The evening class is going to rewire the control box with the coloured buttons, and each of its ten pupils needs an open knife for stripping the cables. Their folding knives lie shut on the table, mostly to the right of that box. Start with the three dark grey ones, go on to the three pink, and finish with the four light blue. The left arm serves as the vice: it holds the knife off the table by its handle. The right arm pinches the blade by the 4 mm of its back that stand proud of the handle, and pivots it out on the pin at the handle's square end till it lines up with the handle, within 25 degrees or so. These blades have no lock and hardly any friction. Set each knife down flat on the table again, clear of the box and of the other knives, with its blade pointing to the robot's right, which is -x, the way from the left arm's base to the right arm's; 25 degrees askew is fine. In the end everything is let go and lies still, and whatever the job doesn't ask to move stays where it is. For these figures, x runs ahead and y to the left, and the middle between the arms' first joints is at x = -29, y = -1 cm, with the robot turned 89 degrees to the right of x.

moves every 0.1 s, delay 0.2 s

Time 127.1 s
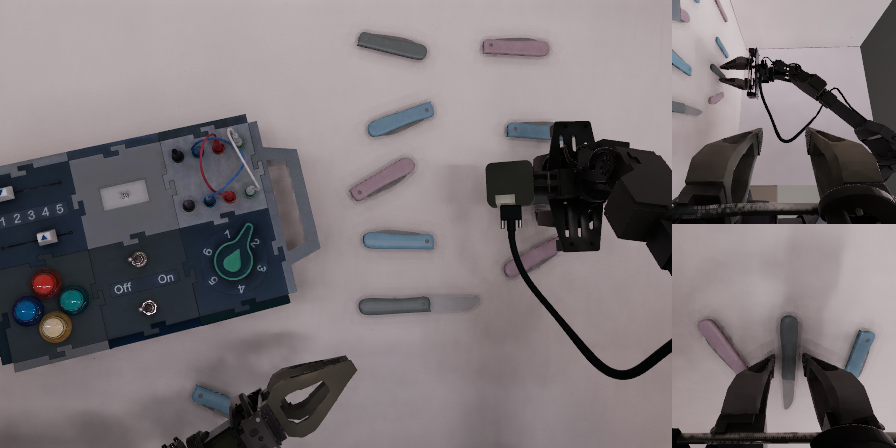C582 R589710280499600500497500600034 L522663232584498555498400500044

L499502499
L500502499
R500488499 L499502499
R500476500 L499502500
R494463509502509501500 L499502499
R488458516503517502500 L499502500
R479464525503519502524 L499502499
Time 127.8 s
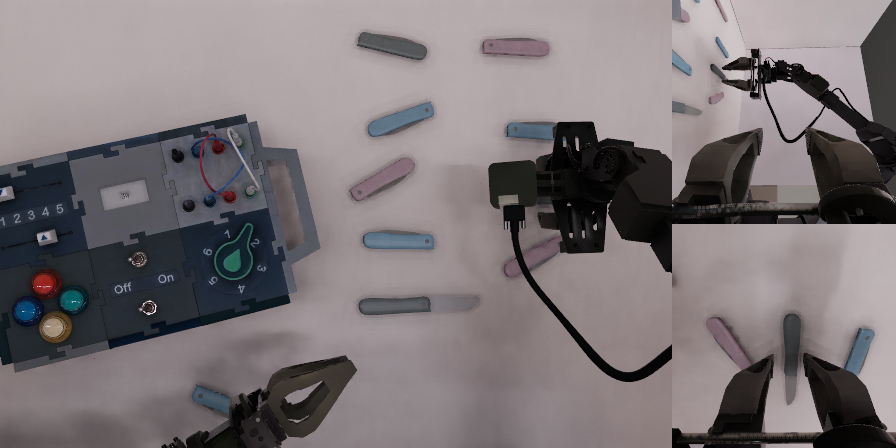C582 R589707280499600498498502600036 L522663232584498555498400500044

R472472530503516502524 L499502500
R468478532503514502514 L499503499
R468484533503514503500 L499502499
R468490531501514503500 L499502500
R467492532501514503500 L499502499
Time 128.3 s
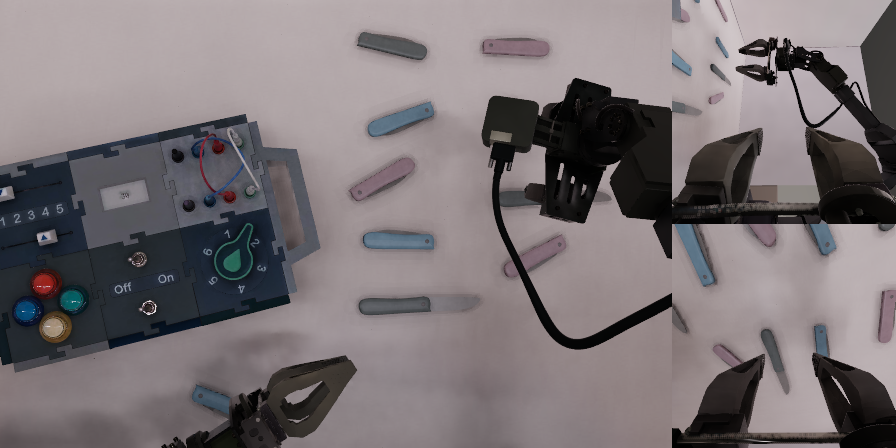C582 R581695290496600502526499597059 L522663232584498555498400500044

R466494532501514503500 L500502499
R466496532501514503500
R467496532501514503500 L500502499
R466497532501514503500 L499502499
R465498533501514503500
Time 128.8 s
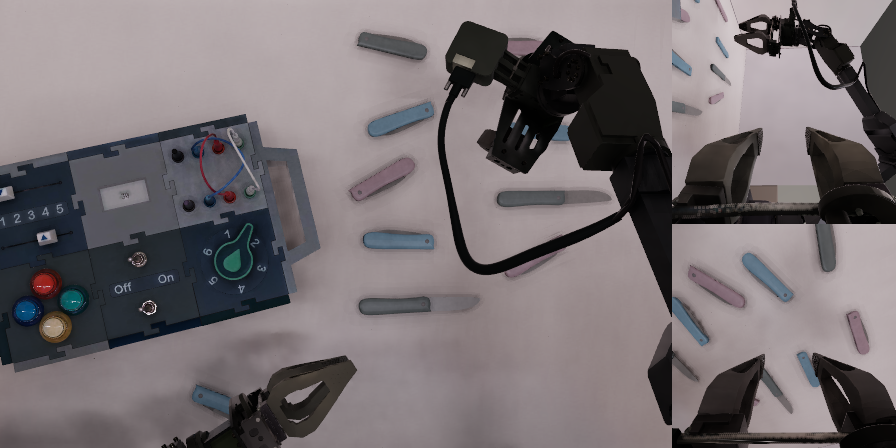C582 R569693302492600504548501587059 L522663232584498555498400500044

R465499533501514503500 L499502500
R465499533501514503500
R465499533502514503500
R466499532502513503500 L499502499
R465502532501515504500 L499502499
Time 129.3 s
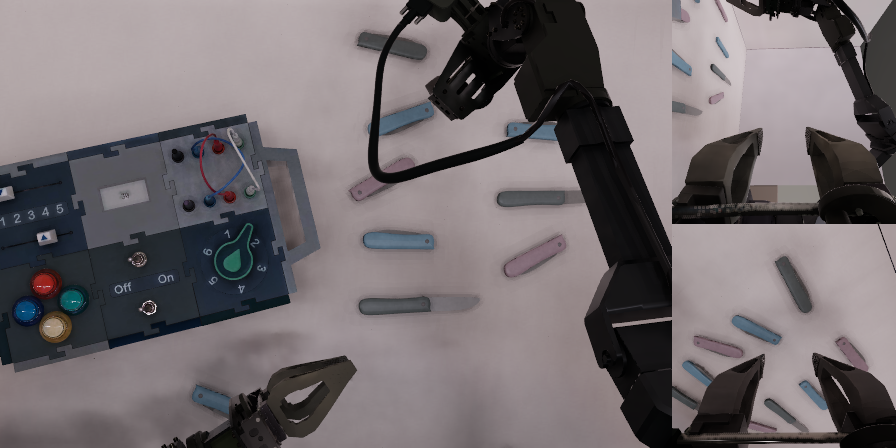C582 R556694315490599505568503573059 L522663232584498555498400500044

R464504532501518505500
R473501524501513504500
R476503520501514504500
R477504520501517504500
R482501515502512503500
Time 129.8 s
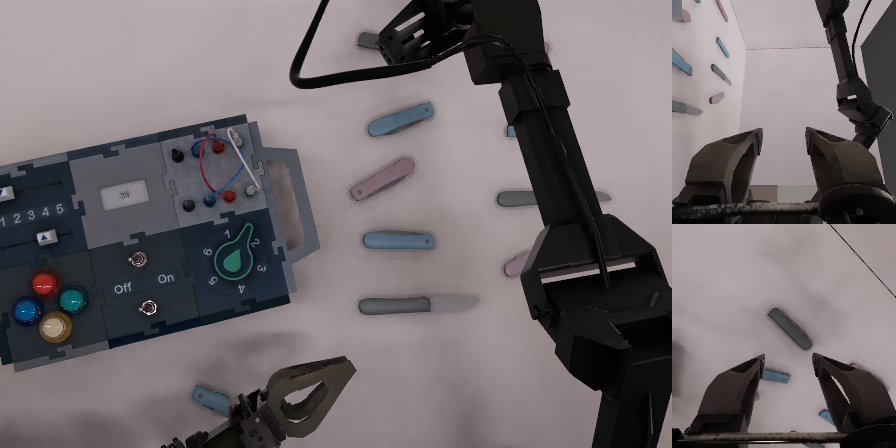C582 R545698326486599507584508554059 L521664232584499555498400500044

R487496508499525504500
R490492505497541505500
R493492505495552505500
R493491504495553505500
R493490504495553505500
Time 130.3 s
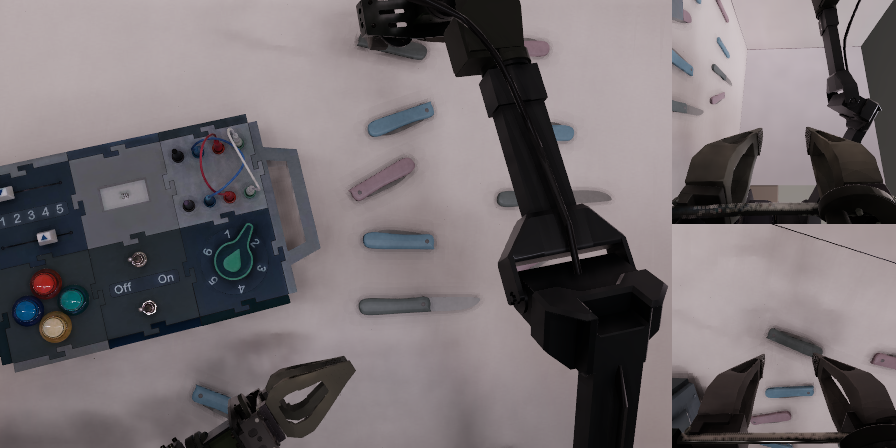C582 R543701329485599508599514509059 L521664232584499555498400500044

R493492504495553505500
R493492503495553505500
R493491504495553505500
R493492503495553505500
R493491503495553505500
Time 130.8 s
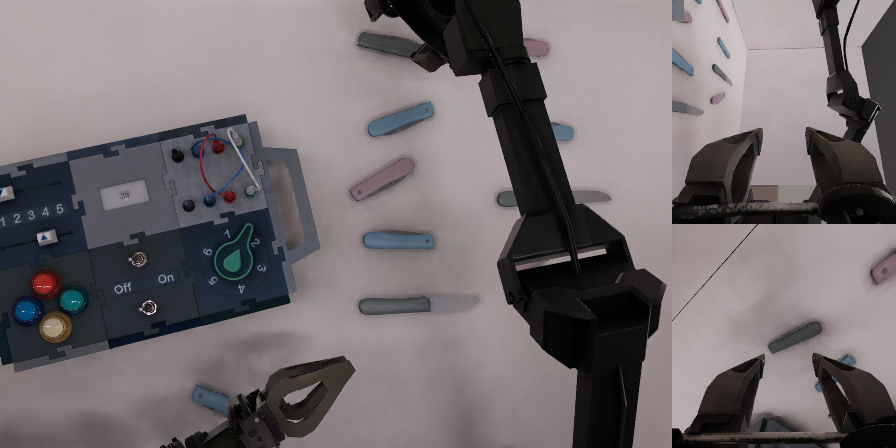C582 R543701328486599509567516428059 L521664232584499555499400500044

R493491503495553505500
R493491503494553505500
R494500503497533504500
R493507504500512502500
R494510504
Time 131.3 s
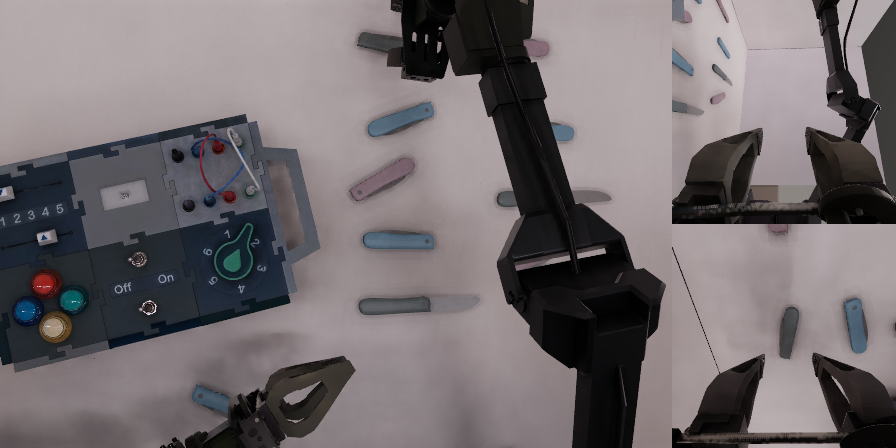C582 R543701326487599509489507401059 L521664232584499555499400500044

R495509503
R495505504
R495504504
R496502505
R495501504
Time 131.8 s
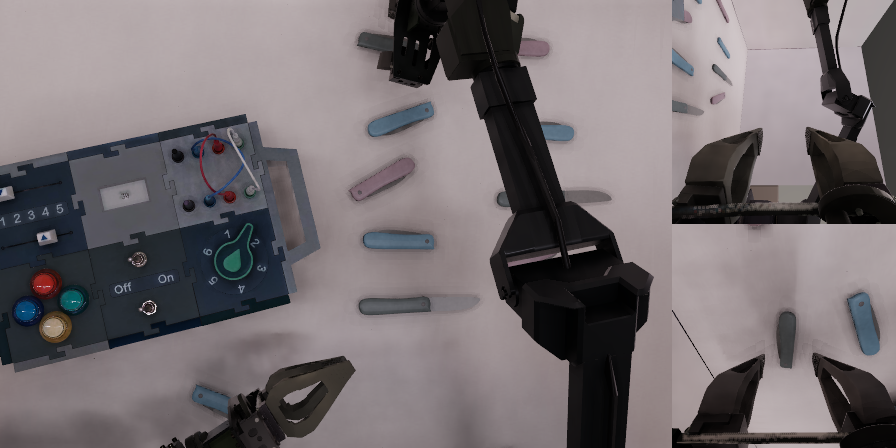C582 R542707327486599508482506402059 L521664232584499555499400500044

R495500505
R495500504
R495498504
R495495504
R495494504
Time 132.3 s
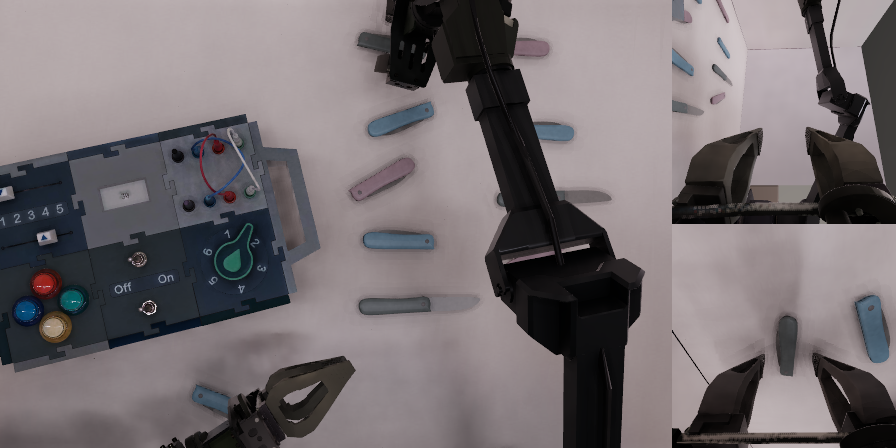C582 R542710327486599508482506402059 L521664232584499555499400500044

R495493504
R496492504
R496493503
R495493503
R496493503
R496493503
R496492503
R496493503
R496492503
R495493503
R495493503
R496493503
R496493503
R496493503
R496492503
R496493503
R496493503
R496493503
R496492503
R496493503
R496493503
R496492503
R496492503
R496494503
R496496503
R496497503
R496498503
R496498502502499499460
R496498502502499499460
R496498501501499499460
R497496501501499499473
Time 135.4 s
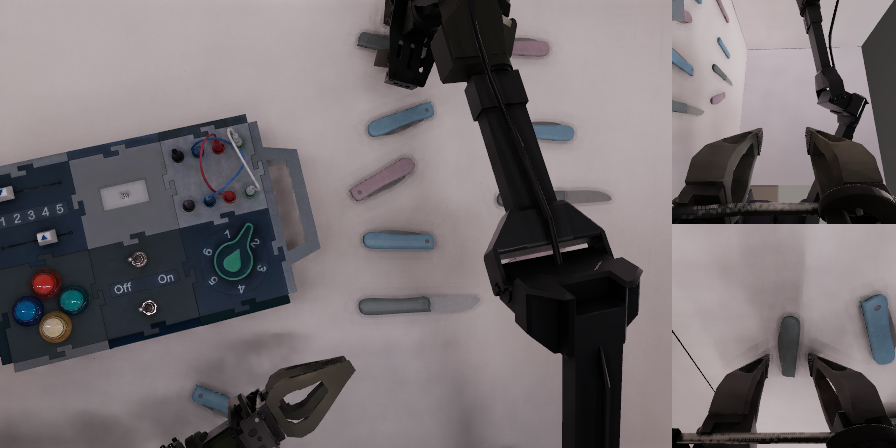C582 R542711328486599510482507402038 L521664232584499555499400500044

R496497500500499500479
R496497501501499500479
R496497500501499500479
R496486499
R496475497
R496458490501491497490
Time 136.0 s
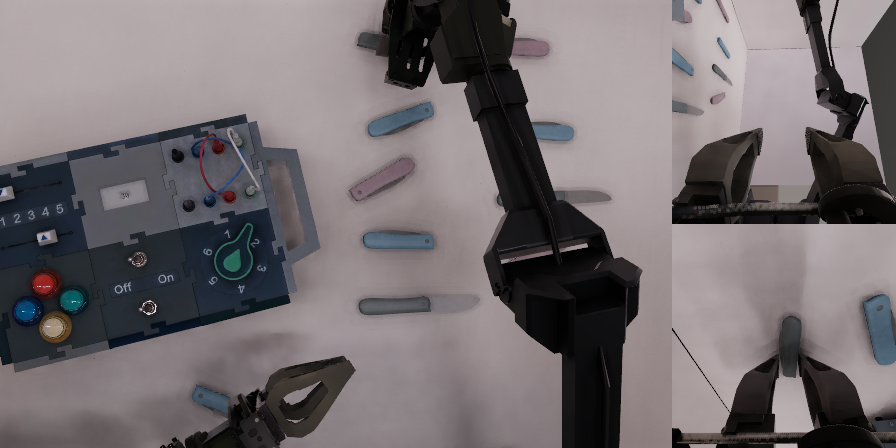C582 R542711328486599510482507402022 L521664232584499555499400500044

R494441486504483495490
R492432476506478494490
R490433466506476494490
R489438457505475493490
R491444452505476493490
